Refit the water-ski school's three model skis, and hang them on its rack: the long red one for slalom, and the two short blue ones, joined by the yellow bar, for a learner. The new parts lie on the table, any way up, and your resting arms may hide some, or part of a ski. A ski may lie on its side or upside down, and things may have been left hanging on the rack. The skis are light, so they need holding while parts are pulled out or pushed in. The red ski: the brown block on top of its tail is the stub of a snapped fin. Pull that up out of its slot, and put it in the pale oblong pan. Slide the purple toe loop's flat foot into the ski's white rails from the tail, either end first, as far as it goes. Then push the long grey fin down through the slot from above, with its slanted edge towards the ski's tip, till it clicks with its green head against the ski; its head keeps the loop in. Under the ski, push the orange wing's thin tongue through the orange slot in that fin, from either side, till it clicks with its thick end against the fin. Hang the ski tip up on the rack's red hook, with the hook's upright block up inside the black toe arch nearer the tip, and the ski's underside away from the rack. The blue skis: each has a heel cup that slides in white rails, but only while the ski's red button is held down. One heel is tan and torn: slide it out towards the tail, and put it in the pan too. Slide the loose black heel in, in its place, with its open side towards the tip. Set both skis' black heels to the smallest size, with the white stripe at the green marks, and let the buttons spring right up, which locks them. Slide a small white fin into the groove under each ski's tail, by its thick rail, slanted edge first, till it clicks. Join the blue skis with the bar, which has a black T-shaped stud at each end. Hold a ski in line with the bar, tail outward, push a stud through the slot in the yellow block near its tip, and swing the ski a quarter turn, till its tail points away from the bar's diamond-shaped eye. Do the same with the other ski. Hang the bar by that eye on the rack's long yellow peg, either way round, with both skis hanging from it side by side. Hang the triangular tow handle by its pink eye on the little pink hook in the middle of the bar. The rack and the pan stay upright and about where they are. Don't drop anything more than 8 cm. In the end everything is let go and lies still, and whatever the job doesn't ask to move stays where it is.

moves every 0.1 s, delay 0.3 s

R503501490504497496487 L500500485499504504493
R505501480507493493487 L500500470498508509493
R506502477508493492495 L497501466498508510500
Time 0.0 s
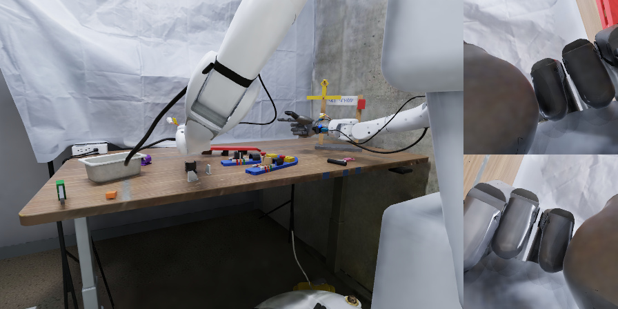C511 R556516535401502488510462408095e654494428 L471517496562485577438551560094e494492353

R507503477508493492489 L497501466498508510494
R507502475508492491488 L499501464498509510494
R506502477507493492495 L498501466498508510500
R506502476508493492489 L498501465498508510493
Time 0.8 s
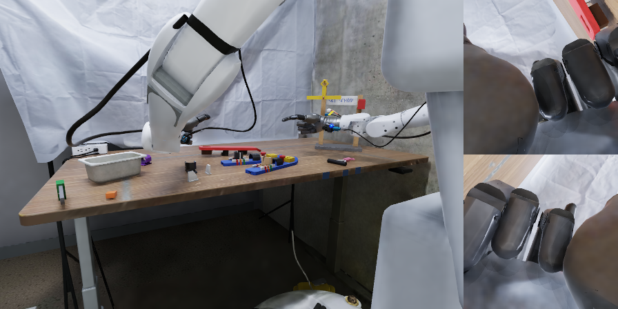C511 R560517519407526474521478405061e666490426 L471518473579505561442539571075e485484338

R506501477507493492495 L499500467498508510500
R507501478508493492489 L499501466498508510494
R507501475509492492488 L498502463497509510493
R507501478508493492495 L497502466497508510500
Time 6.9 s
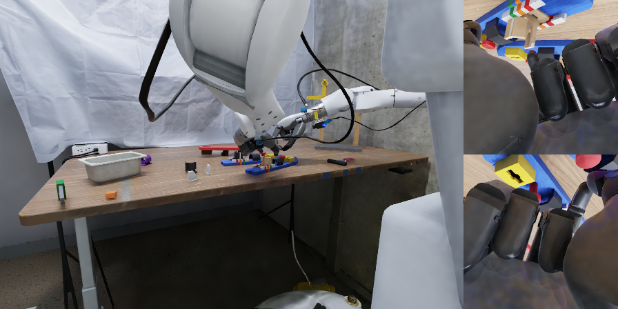C511 R543540475482597482572501431000e668485432 L527539447547579539436500577053e499480308

L505501501
hold
L502502499
L501502499
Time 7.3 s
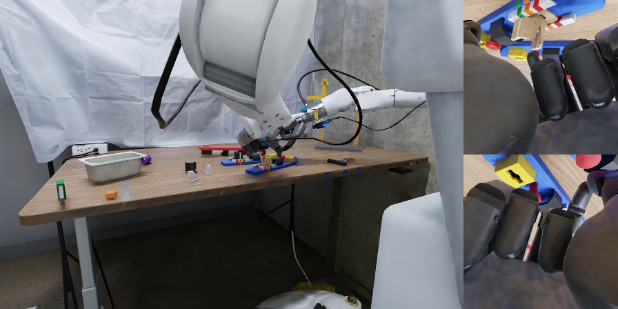C511 R543540475482597482572501431000e668485432 L529540449546579540435500576053e501482309

L501501499
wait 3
R501507500 L495495511500499501500
R501514501 L489489522
R501512500 L489487521
R500508499 L491500517
R499504500 L493513513
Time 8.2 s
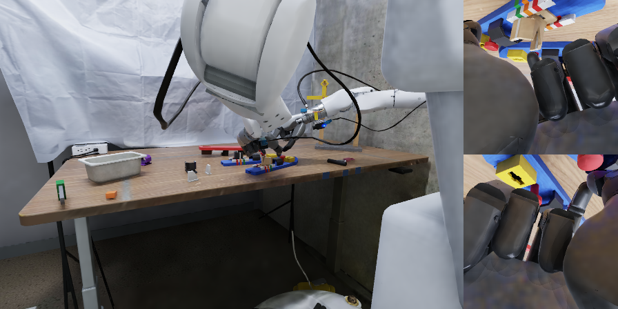C511 R543541475482597482572501431000e668485432 L528539451546580539435501576053e501483311

R500504499 L495514510
R500503499 L499511507
R500504499 L502511505
R500504499 L503511504
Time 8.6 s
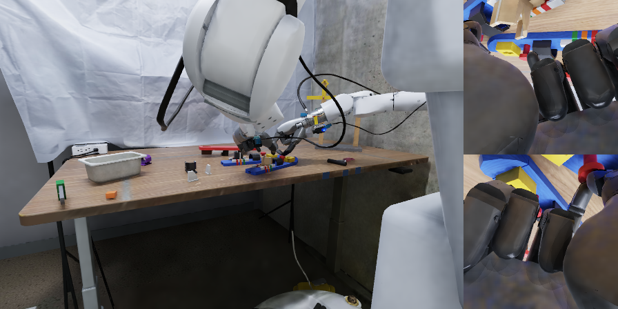C511 R543545475482597482572501431000e667486432 L525540457545580540435500576053e500486316

R500503499 L503508503
R500503499 L502505504
R501502499 L503505504
R501502499 L503505504
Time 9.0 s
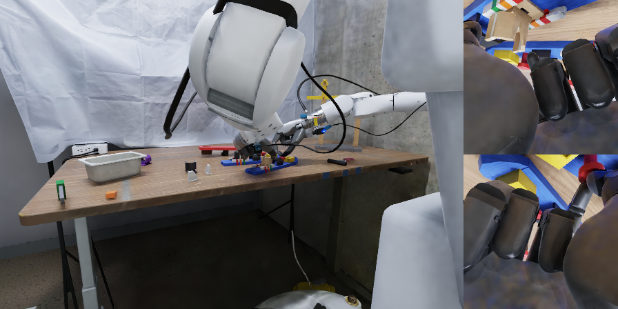C511 R543545476482597482572501431000e667486432 L526545458545580540435500576053e501488318

R501502499 L503505504
R501502499 L502504503
R501502499 L501502502
R501502499
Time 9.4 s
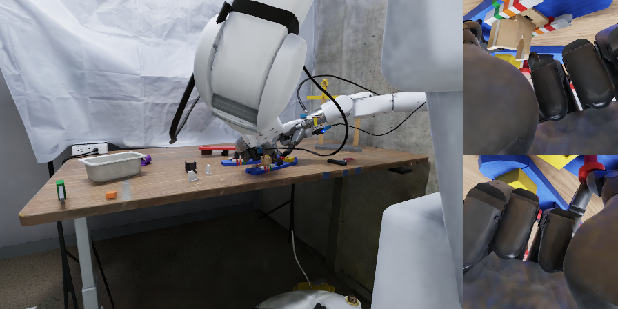C511 R543545476481597482572501431000e667486432 L527547459545580540435500576053e502489319

R501502499 L499499501500500500460
R501502499 L499499501500500500460
R501502499 L499499501500500500470
R501502499 L499499501500500500470
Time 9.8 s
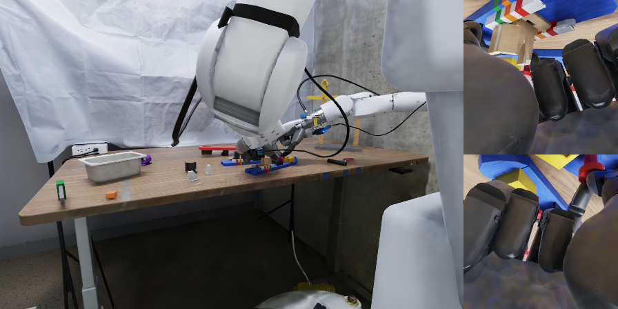C511 R543545476481597482572501431000e667486432 L528548460545580540435500576043e503489320

L500500500500500500470
L500500500
L499500500
L500500500
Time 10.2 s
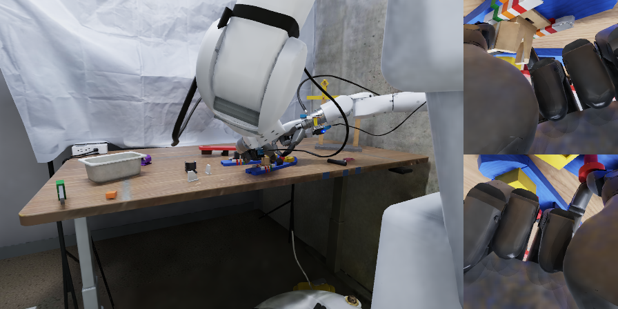C511 R543545476481597482572501431000e667486432 L528548460546580540435500576032e502489320

hold
L496500497
L492500493
L485500488
L482500485
L481500484
L481500484
L483500485
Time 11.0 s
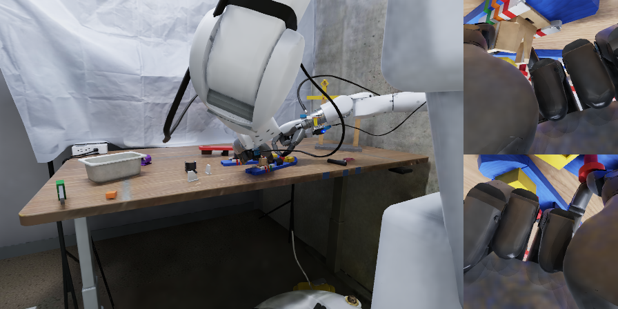C511 R543545476481597482572501431000e667486432 L524548457546580540435500576032e501487318

L485500487
L488500489
L492500493
L494500495
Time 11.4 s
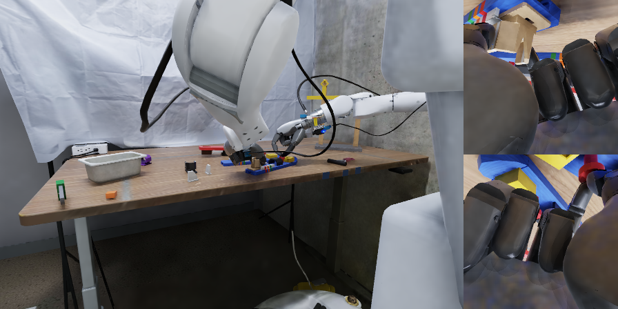C511 R543546476481597482572501431000e667486432 L518548452546580539435500576032e498483313

L494500495
L493500494
L493501494
L494501493
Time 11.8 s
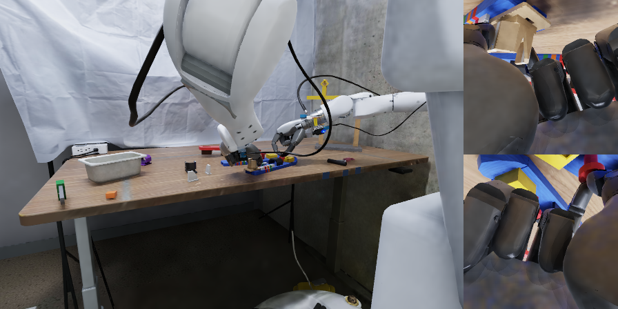C511 R543546476481597482572501431000e667486432 L515548449546580539435500576032e497480311

L494502493
L496502496
L498502498
hold
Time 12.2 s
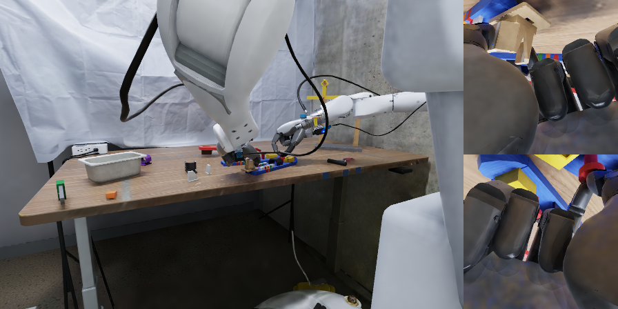C511 R543546476481597482572501431000e667486432 L513547447546580540435500576032e496479310

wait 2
L495485498
L491469497500499501490
L479469498500499504490
L471479498499499505490
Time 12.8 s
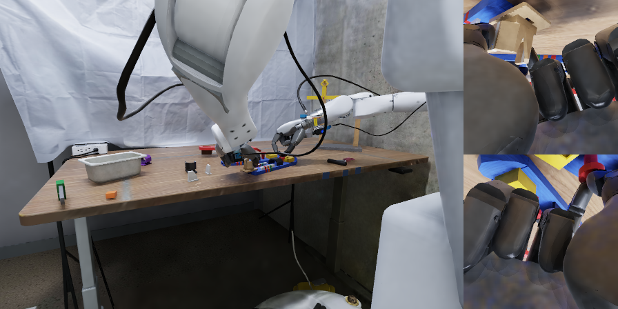C511 R543546476481597482572501431000e667486432 L512547446546580539435500576032e495478310

L464486498498498505490
L478490500499499503490
L477491500500499504490
L472491499499499504490
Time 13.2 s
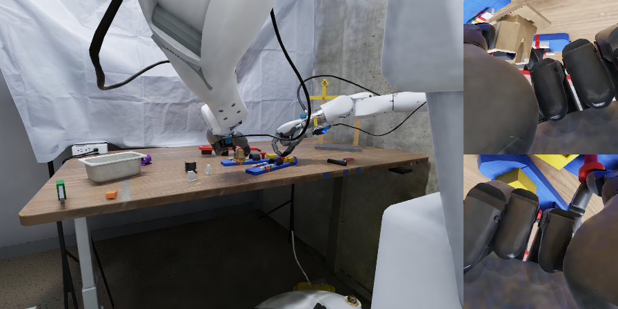C511 R543546476481597482572501431000e667486432 L503538446542582539433498575032e492472307

L463489499498498505490
L475493499499499504490
L476494499499499504490
L471494498498499504490
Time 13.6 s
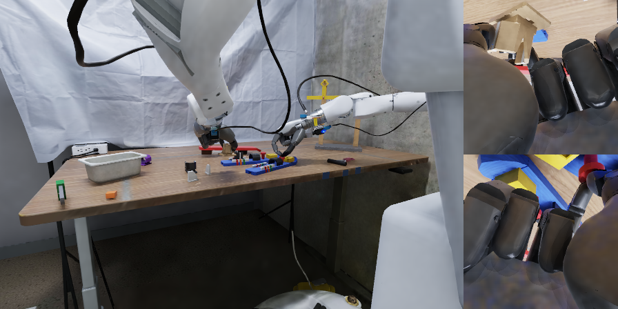C511 R543546476481597482572501431000e667486432 L492534446537584539432496574032e490469307

L461491498498498505490
L474494499499499504490
L475496499499499504490
L471496498499499504490
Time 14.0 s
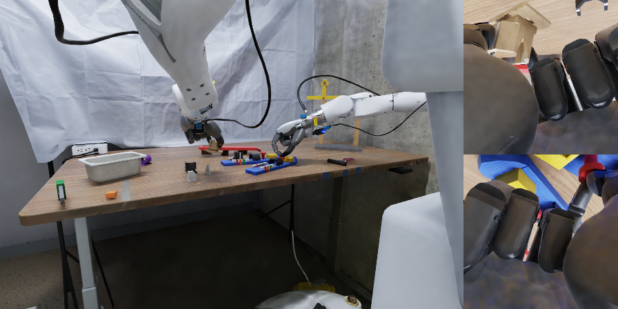C511 R543546476481597482572501431000e667486432 L481531445532587538432493573032e487466307

L461493498499498505490
L474495499499498504490
L475496500499498504490
L470496500498499504490
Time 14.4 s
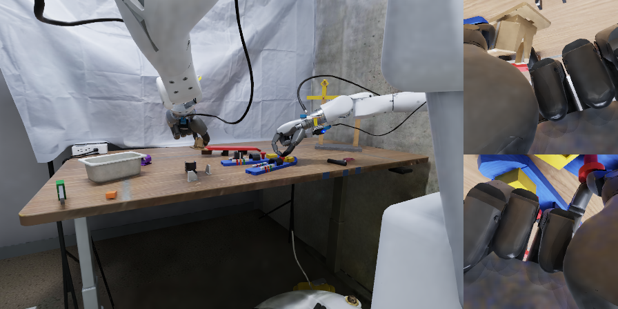C511 R543546476481597482572501431000e667486432 L470529445526589537431490572032e485464308

L460494500498498505490
L473495500499499504490
L475496500499499504490
L470497500499499504490
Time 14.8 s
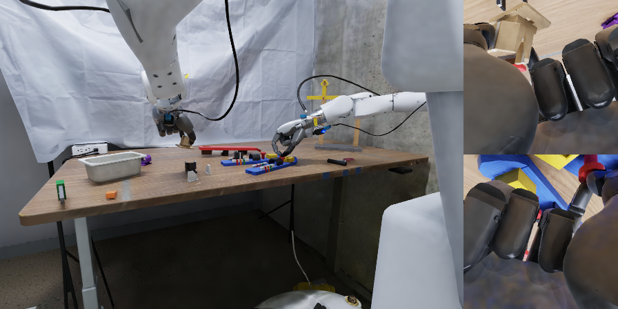C511 R543546476481597482572501431000e667486432 L459528444521591536430488570032e483462309

L459495500499498506490
L473496500499499504490
L474496500499499504490
L469497500499499504490
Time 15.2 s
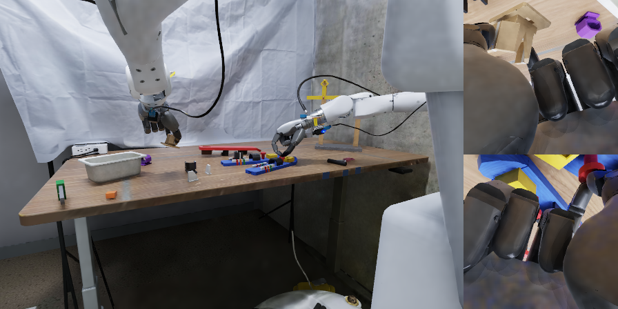C511 R543546476481597482572501431000e667486432 L448527444515593535430485570032e480460311

L460498499499498505490
L475499500499498504490
L476501500499498504490
L471502500499499504490
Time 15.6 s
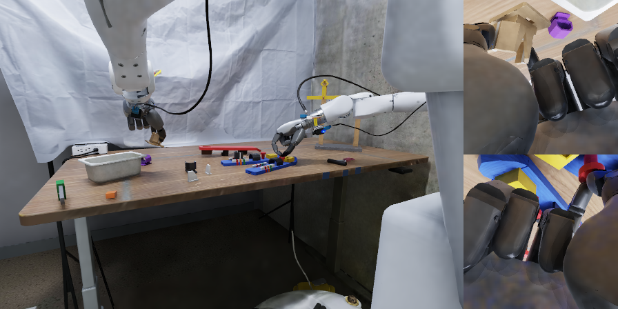C511 R543546476481597482572501431000e667486432 L436525443509594534430482569032e477459314

L464501499498499505490
L475500500499499504490
L481501501499499503490
L483503500
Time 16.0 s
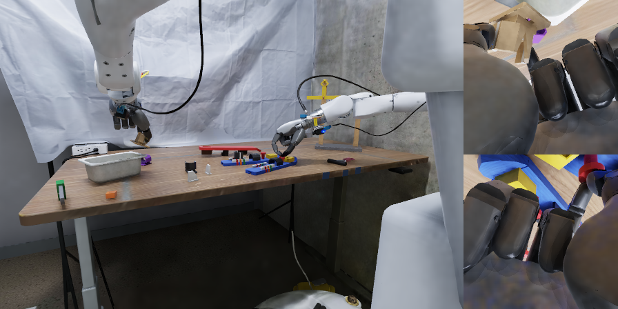C511 R543546476481597482572501431000e667486432 L425525443503595532429479568032e475458317

L482502500499499502490e499507508
L484501500500499503490e501509506
L489501501
L491501501500499501490
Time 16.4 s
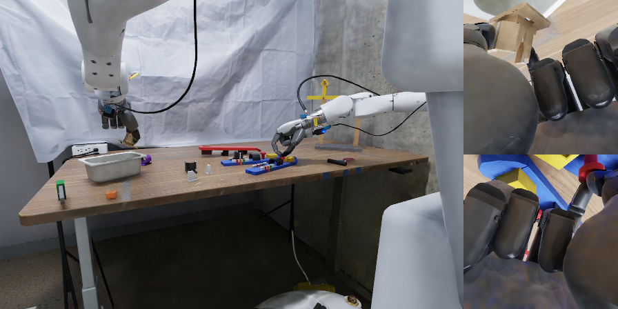C511 R543546476481597482572501431000e667486432 L416526443499595531429478567032e473458321

L492501501
L492501500
L492501500499500501490
L492501501
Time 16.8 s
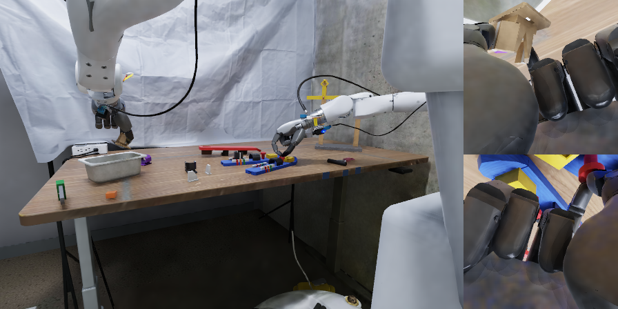C511 R543546476481597482572501431000e667486432 L412526443497595531429476566032e473460323

L496501501
hold
hold
hold
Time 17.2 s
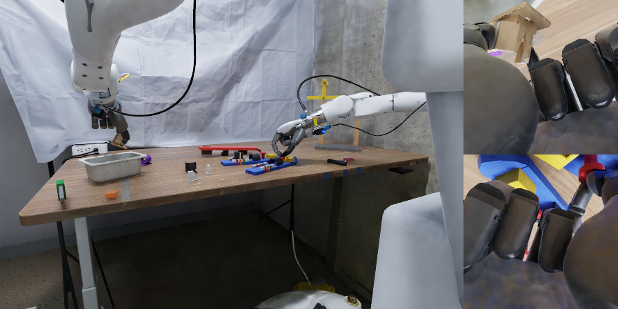C511 R543546476481597482572501431000e667486432 L409526443496595530429476566032e472460324

L500509501
L499516501500500501490
L500519501
L501515501
L500510501
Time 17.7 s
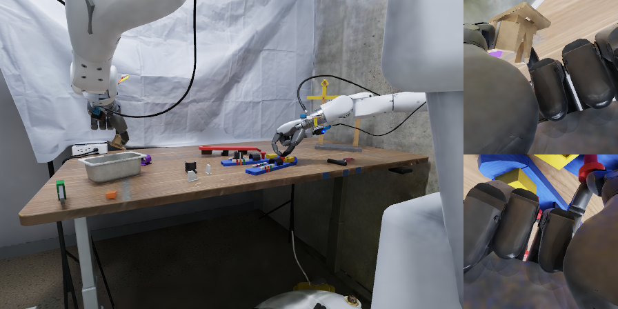C511 R543546476481597482572501431000e667486432 L408528443495595530429475566032e472460325

L500509501
L500509501
L501509501
L501508501
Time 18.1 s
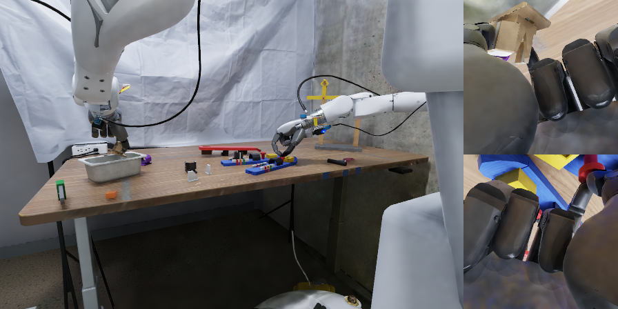C511 R543546476481597482572501431000e667486432 L408533443495595530429475566032e473463327

L501508500
L501506500
L500503500
hold
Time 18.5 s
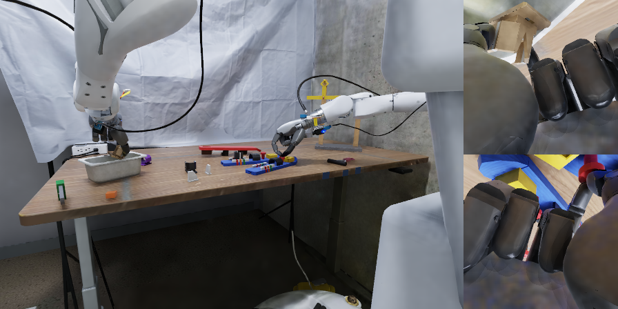C511 R543546476481597482572501431000e667486432 L408537443495595530429475566032e473464328

hold
hold
hold
L501500501500500500515
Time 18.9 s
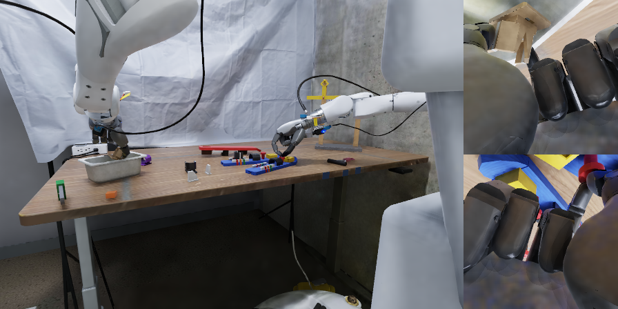C511 R543546476481597482572501431000e667486432 L408538443495595530429475566032e473465328

L501500500500500500515
L500500500500500500515
hold
hold
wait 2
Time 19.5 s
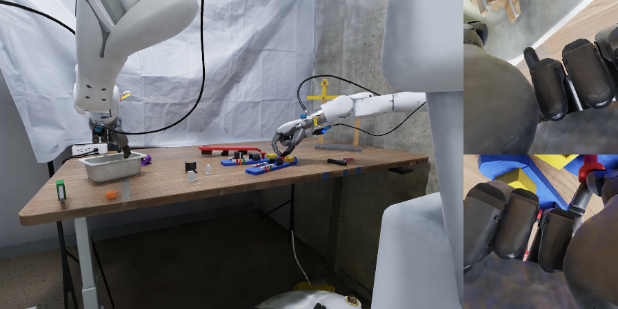C511 R543546476481597482572501431000e667486432 L408538443495595530429475566042e473465328

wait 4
L502481500
L503462500500499500500
L516467503502494498500
L530487503504490496500
L539504501503491494500
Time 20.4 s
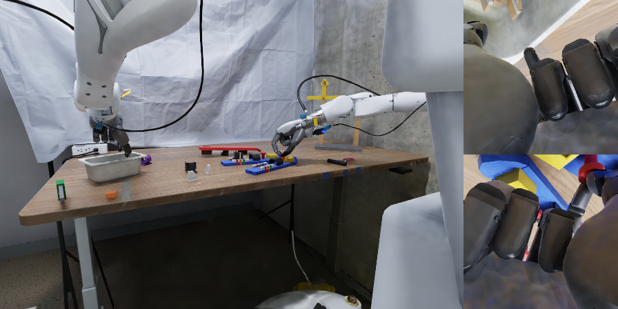C511 R543546476481597482572501431000e667486432 L409534443496595530429476566043e473464327

L539508501503491494505
L537507504504490494505
L540510504504490494500
L541512504503490494500
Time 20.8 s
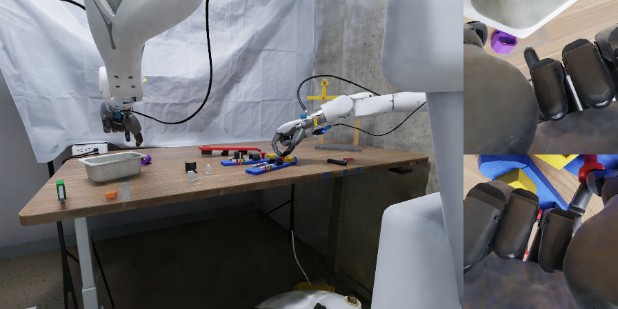C511 R543546476481597482572501431000e667486432 L418529444496594533420477555044e477465319

L542513504503490493500
L541512505504490493500
L541510506505490494500
L541510507505490494500
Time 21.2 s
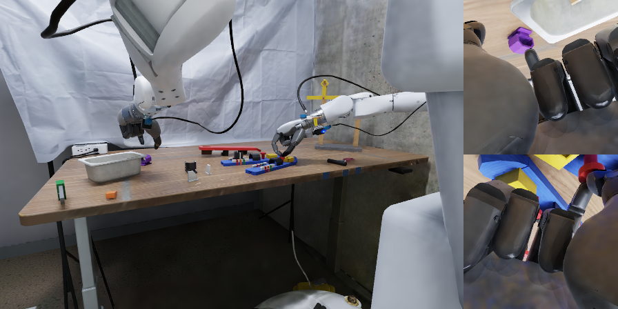C511 R543546476481597482572501431000e667486432 L431532445497593538411481541047e484473317

L541510507504490493500
L541510507504490493506
L540509507504489494506
L538509506504490494500
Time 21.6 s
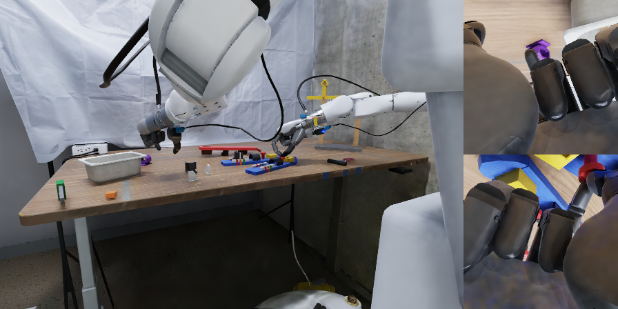C511 R543546476481597482572501431000e667486432 L446536446498591542404486525047e493482318

L527506506503495496500
L521504505502496497500
L517503503502495497500
L520504504502495496500
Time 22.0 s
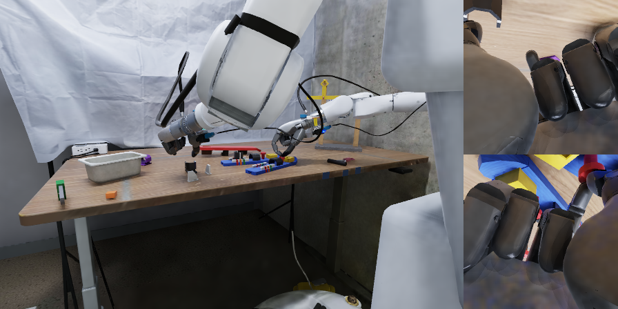C511 R543546476481597482572501431000e667486432 L459540447498589546401492511051e503491323

L516504503502496497500
L512502503502497498500e520509505
L509502501501497499500e520507504
L510506499500497498500
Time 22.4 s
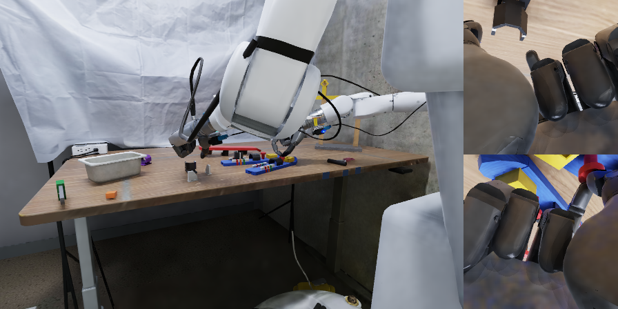C511 R543546476481597482572501431000e667486432 L466542448499588548400496504052e509495326

L509507499500498498500
L509505500500498498500
L507503500
L505502500e514503501
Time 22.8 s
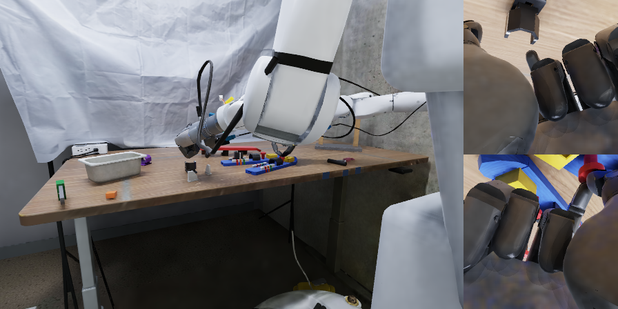C511 R543546476481597482572501431000e667486432 L469542449498587550400498500052e515497328

Le512503500
L501504498
L499504497
L499502498
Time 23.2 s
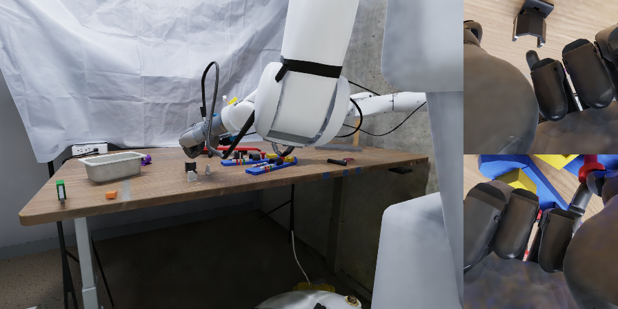C511 R543546476481597482572501431000e667486432 L471542450498586550400498499052e518498329

L499501499
hold
hold
hold
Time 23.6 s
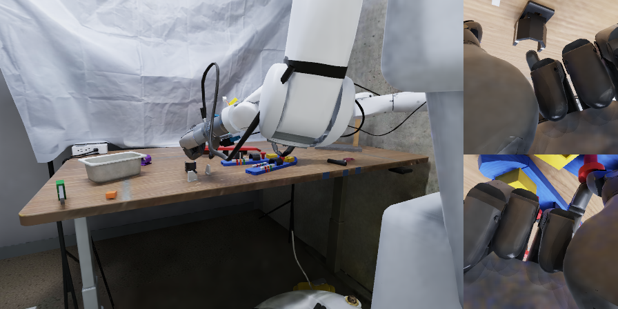C511 R543546476481597482572501431000e667486432 L472543449498587550400499499052e520499329

hold
L489494502498495500500
L478489505495492499500
L483487509497495500500
L487497510498497501500e504505521
L490510506497496500500e515506519
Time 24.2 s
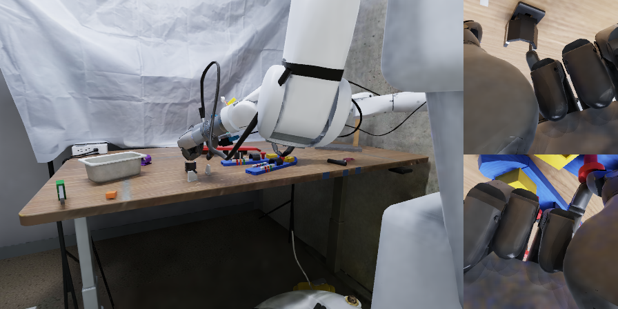C511 R543546476481597482572501431000e667486432 L469543448497588547400500494052e519499331

L493512504497496498500
L494509504
L497508504e519503504
L500510503e525504502
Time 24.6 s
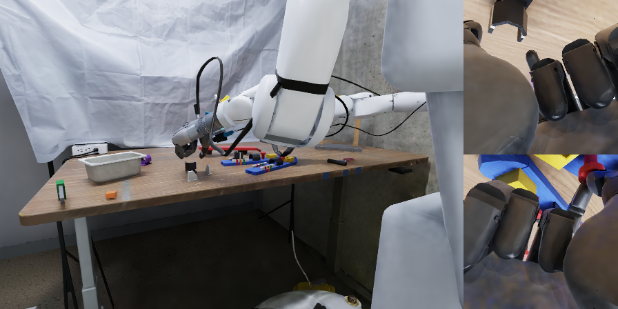C511 R543546476481597482572501431000e667486432 L464543450494590543401499488052e519501339

L501512499
L500508498
L498505501
L499506503e515501503
